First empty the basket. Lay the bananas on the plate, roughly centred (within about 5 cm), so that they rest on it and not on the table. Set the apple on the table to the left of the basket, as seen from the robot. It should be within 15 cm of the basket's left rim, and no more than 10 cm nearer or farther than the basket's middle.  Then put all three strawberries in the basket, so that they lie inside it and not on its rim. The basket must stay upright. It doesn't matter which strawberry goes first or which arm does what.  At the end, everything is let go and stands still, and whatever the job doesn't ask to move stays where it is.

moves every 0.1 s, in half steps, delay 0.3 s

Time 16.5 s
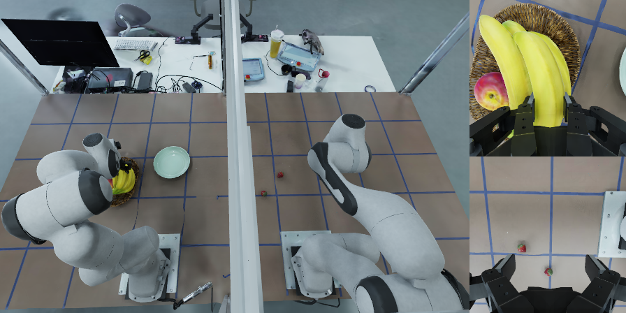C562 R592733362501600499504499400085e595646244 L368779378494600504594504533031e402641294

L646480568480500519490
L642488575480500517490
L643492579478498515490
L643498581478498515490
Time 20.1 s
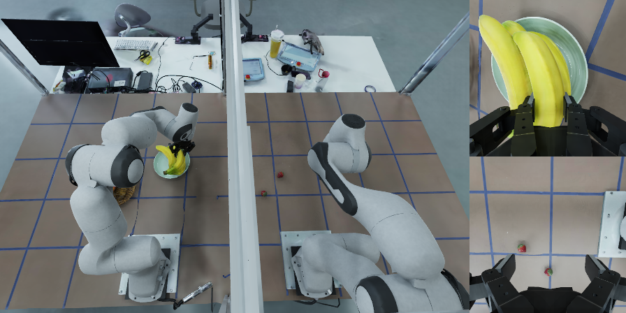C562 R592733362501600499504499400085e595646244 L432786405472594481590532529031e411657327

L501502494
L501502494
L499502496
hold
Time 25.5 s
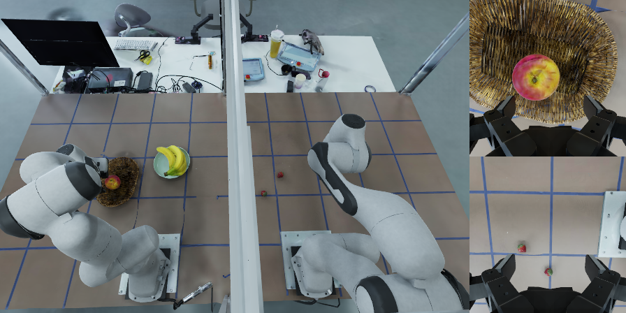C562 R592733362501600499504499400085e595646244 L342788365500600501522501403085e392644299

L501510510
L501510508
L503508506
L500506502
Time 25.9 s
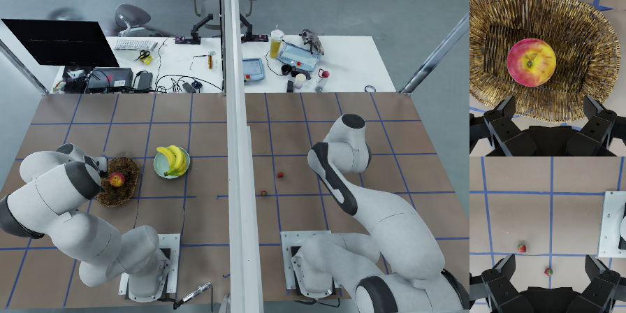C562 R592733362501600499504499400085e595646244 L342788366500600501522501402085e392644300

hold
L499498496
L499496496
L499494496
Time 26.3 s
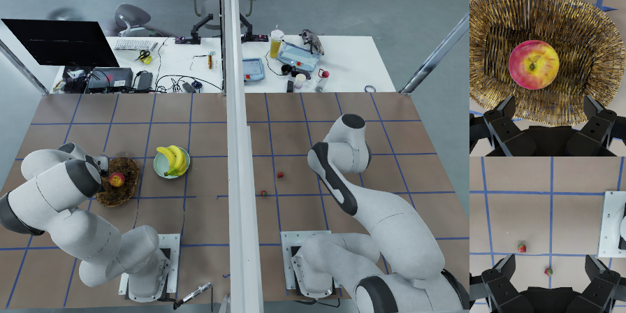C562 R592733362501600499504499400085e595646244 L342790367500600500522500402085e391645302

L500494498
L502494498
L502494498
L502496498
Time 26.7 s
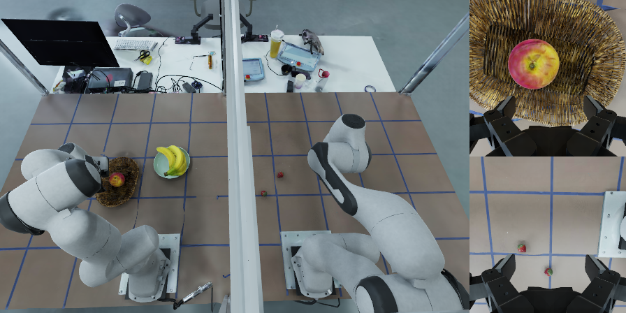C562 R592733362501600499504499400085e595646244 L342790367500600500522500402085e390645302

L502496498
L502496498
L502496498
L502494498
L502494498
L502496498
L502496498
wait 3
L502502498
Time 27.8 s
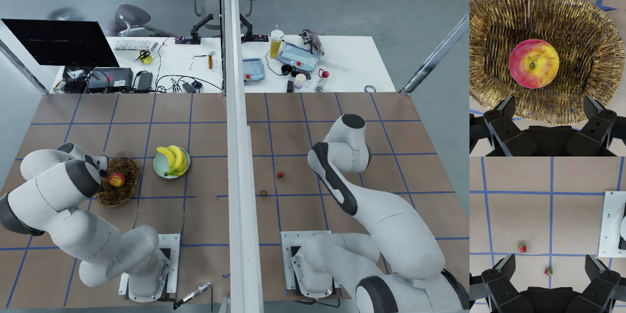C562 R592733362501600499504499400085e595646244 L342789367500600500522500402085e391645301

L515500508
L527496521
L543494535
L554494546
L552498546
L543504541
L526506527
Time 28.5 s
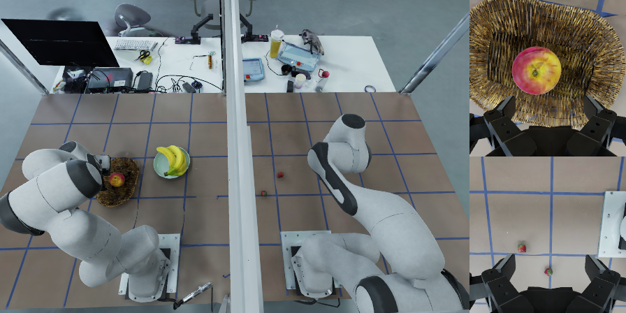C562 R592733362501600499504499400085e595646244 L345789369501600501520500402085e391644301

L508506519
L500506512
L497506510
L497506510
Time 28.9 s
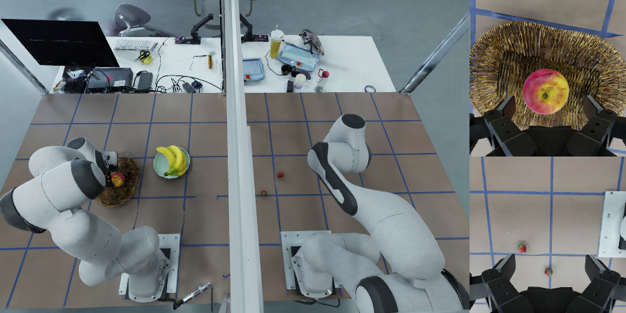C562 R592733362501600499504499400085e595646244 L351789373501600501520501402085e393644302

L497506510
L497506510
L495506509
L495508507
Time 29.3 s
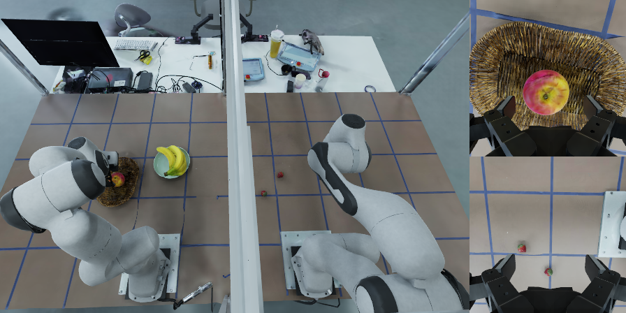C562 R592733362501600499504499400085e595646244 L352788373501600501521501402085e393644302

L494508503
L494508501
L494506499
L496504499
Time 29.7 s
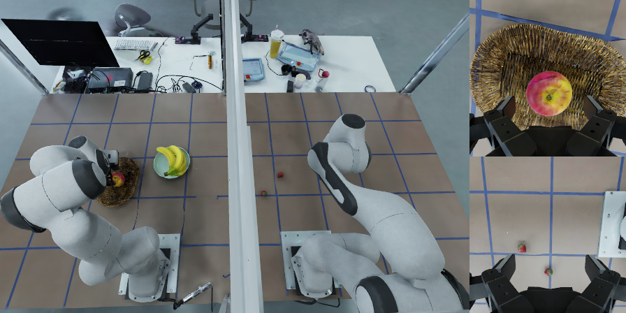C562 R592733362501600499504499400085e595646244 L352788375501600501522501402085e393644303

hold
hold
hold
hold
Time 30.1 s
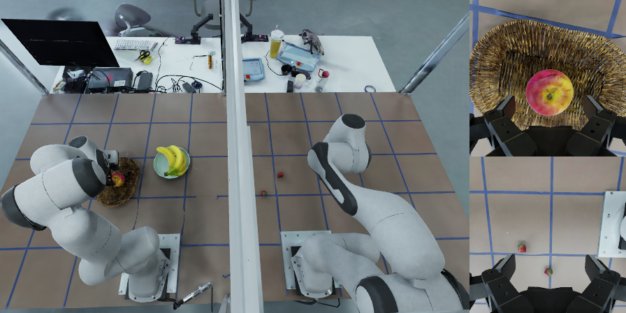C562 R592733362501600499504499400085e595646244 L351789375500600500522500402085e393645304

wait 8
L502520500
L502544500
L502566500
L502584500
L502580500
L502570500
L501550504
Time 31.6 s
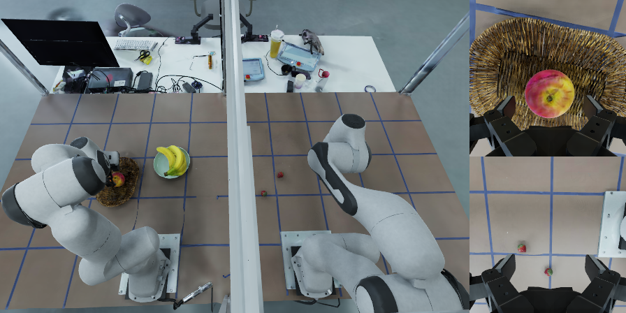C562 R592733362501600499504499400085e595646244 L351793375500600500522500402085e391646306

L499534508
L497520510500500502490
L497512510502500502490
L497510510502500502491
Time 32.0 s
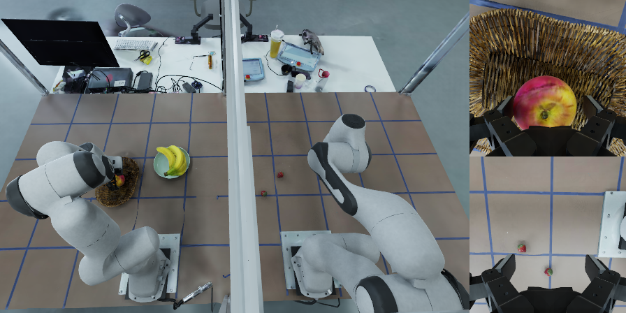C562 R592733362501600499504499400085e595646244 L352802373500600499522499402085e388650312

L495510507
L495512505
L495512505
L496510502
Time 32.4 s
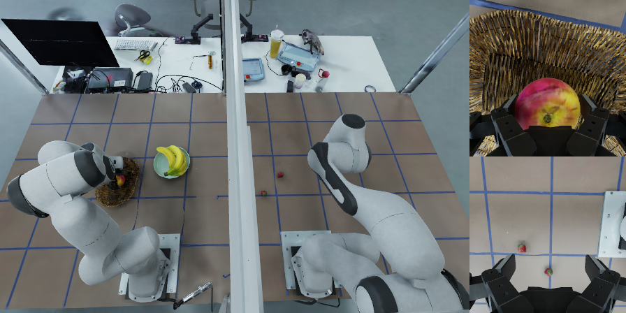C562 R592733362501600499504499400085e595646244 L352802374500600500521500402075e388650313

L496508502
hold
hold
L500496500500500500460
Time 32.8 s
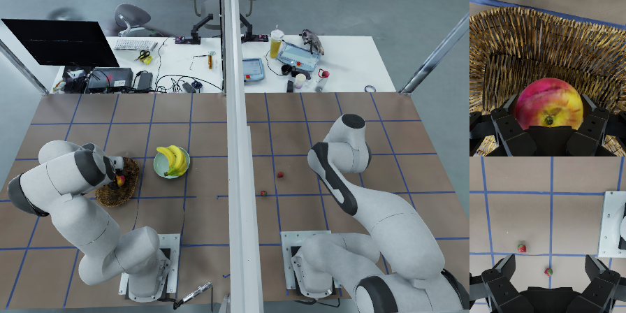C562 R592733362501600499504499400085e595646244 L351803374500600500522500402075e387651314

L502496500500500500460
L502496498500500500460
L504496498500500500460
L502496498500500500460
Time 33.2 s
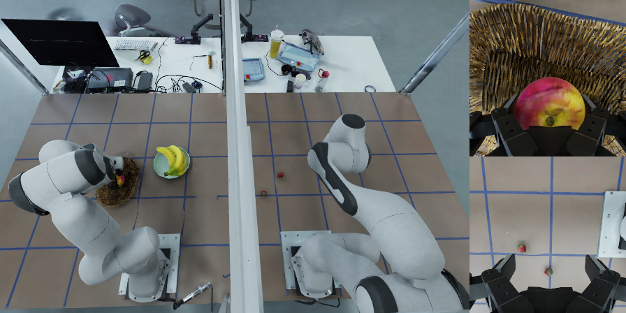C562 R592733362501600499504499400085e595646244 L351804375500600500522500402070e387652315

L502496498500500500460
L501496496500500500460
L501496496
L501496496
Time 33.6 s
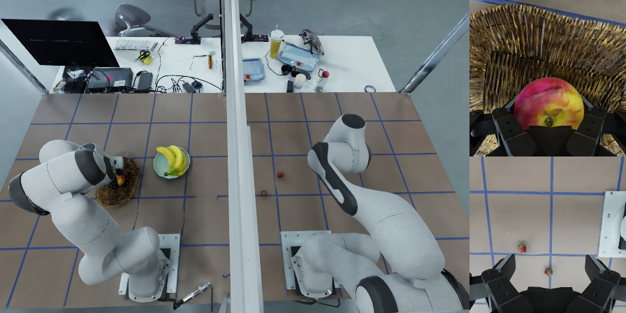C562 R592733362501600499504499400085e595646244 L351804375499600500522500402065e387652315

L502496498
L502496498
L502496498
L502496498
L502496498
L502498498
L502496498
L502496498
L502496498
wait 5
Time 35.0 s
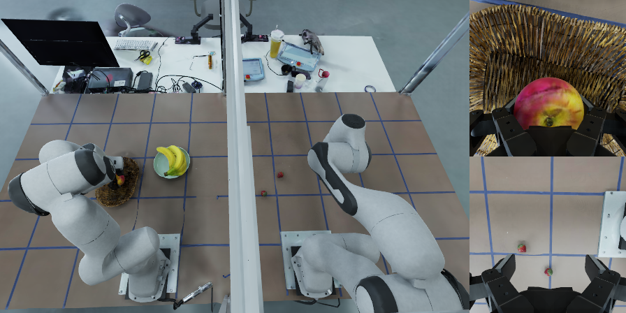C562 R592733362501600499504499400085e595646244 L351804375499600500522500402064e387651314

hold
L494482501
L488462500
L458436499
L427416497
L389416498
L363422497
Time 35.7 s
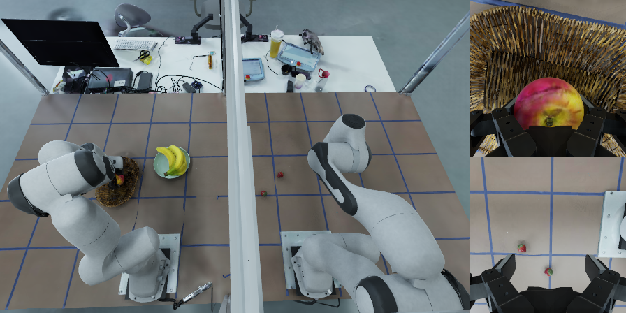C562 R592733362501600499504499400085e595646244 L351802374500600500522500402064e388651313

L344446495
L339468498
L347514503
L356554508
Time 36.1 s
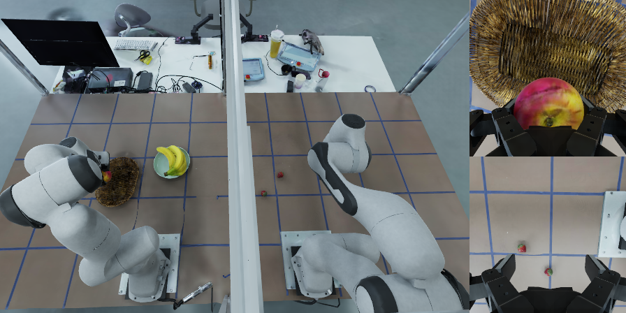C562 R592733362501600499504499400085e595646244 L337789373499600500523500403064e388647306

L387596514
L412622519497502494490
L440620522
L457606526
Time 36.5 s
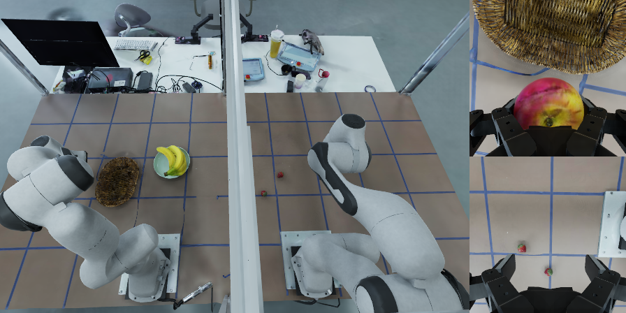C562 R592733362501600499504499400085e595646244 L316784370497600500523501403064e383649306

L469580524
L474560521506502497490
L478542521506502497490
L482534518506500497490
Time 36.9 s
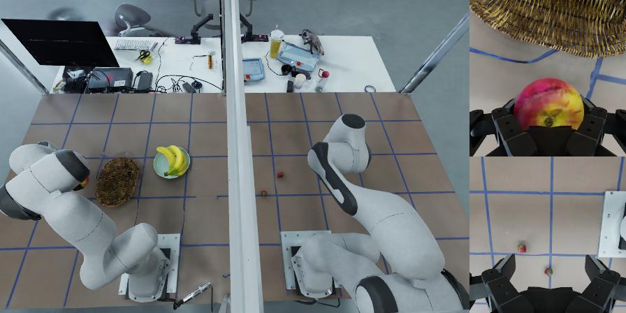C562 R592733362501600499504499400085e595646244 L309798370499600497523498403064e374657314

L484528516506500497490
L486526516506500497490
L486526516506502497490
L486526516506502499490
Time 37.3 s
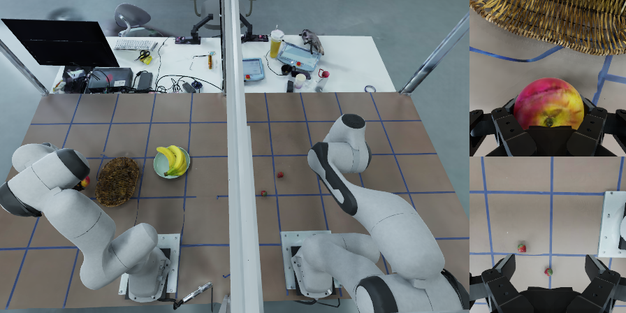C562 R592733362501600499504499400085e595646244 L308802371499600497522497403064e372660316

L486526516506502499521
L488524514506500497521
L491518511504500498521
L495510507502500500515
L497502504
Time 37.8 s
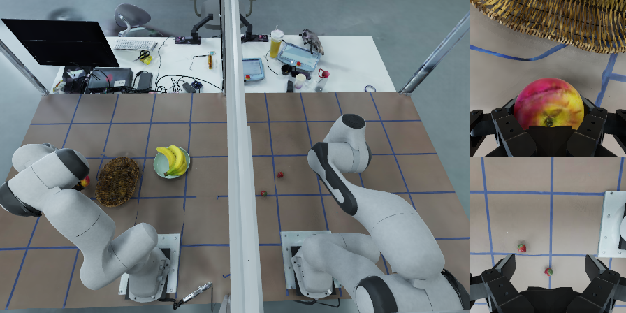C562 R592733362501600499504499400085e595646244 L307803372499600498522499403064e371660317

L502496502
L504492499
L504492498
L504494498
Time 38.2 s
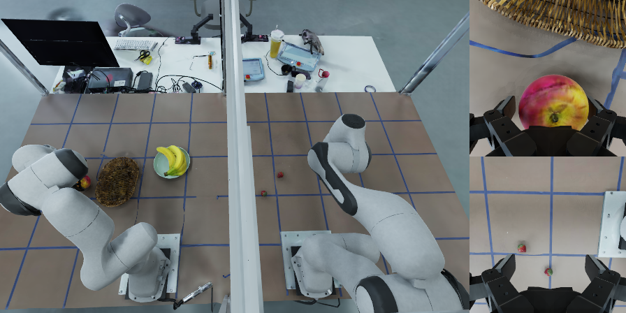C562 R592733362501600499504499400085e595646244 L305806373500600500522500403085e369663318

L504494498
L504494498
L504494498
L504494498
L504494498
L503494496
L505496495
L505498493
L503498494
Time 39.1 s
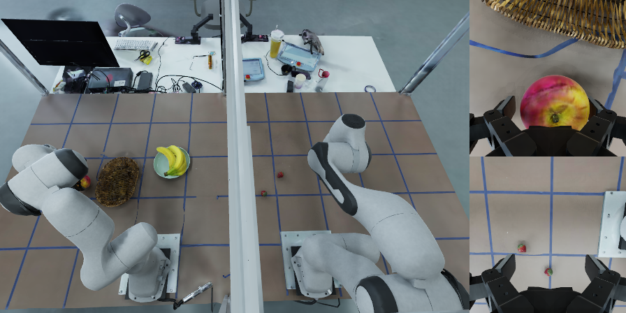C562 R592733362501600499504499400085e595646244 L305806373500600500522500402085e369663318

L501500494
L499500496
hold
hold
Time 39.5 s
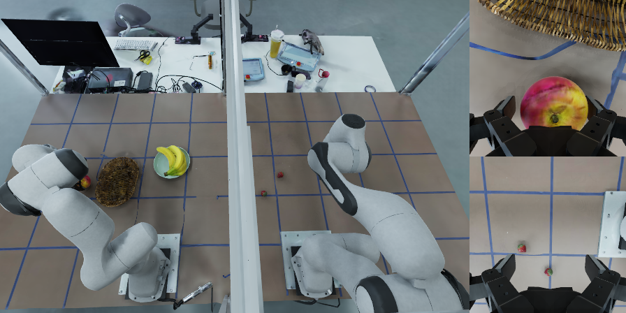C562 R592733362501600499504499400085e595646244 L306805373500600500522500402085e369662318

hold
hold
L506478501
L514456502
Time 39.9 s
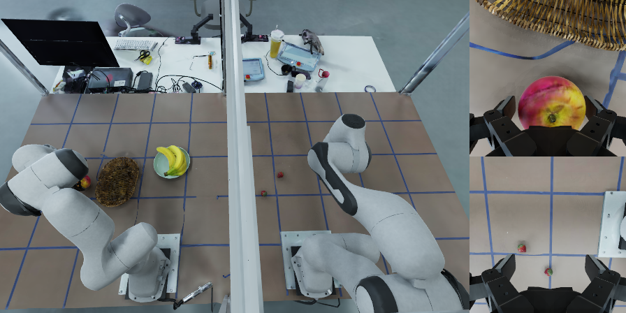C562 R592733362501600499504499400085e595646244 L306805373500600500522500402085e370662317

L552428510
L588408513
L633408515
L661412516498498498500
L679428514498490500500
L683442511496484501500
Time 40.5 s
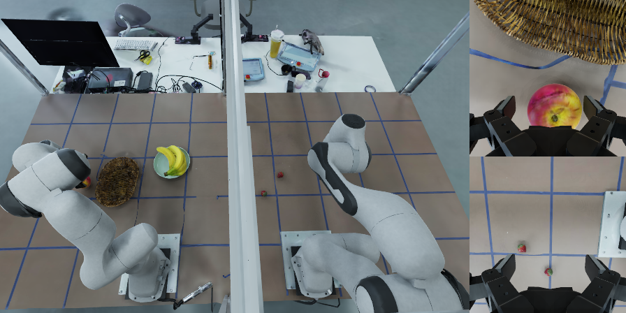C562 R592733362501600499504499400085e595646244 L310799375499600501523501403085e374658316

L683454513496476501475
L679462516498470500475
L678466518498468500477
L674468520498466502492
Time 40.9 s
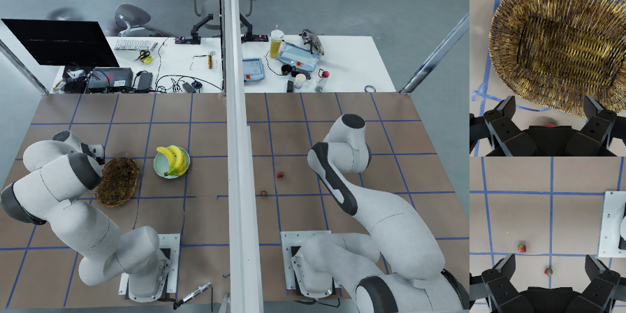C562 R592733362501600499504499400085e595646244 L339786380500600501529501404084e389648308

L674468520498466502500
L672468523498464502500
L672470523498464502500
L670472525498464502500
